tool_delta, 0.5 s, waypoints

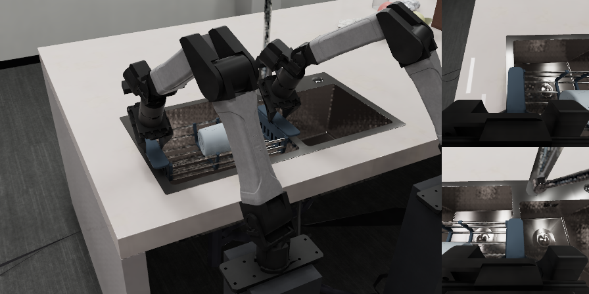R 159 688 1193, -21 81 55, 92 -2 38, 43. L -178 685 1035, -21 82 54, 92 -2 39, 39. Camera 723, 0 55 83, 100 0 0

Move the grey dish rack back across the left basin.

R548503451501505500493 L545503449500505501494
